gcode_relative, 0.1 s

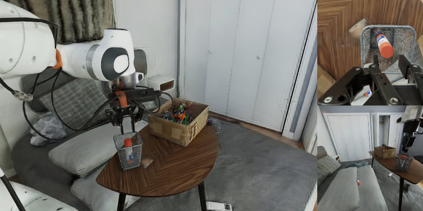R 382 106 154, 0 0 -100, -82 57 0, 38. Camera -64 -358 564, 73 52 -45, 57 -82 -3

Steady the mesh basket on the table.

M2
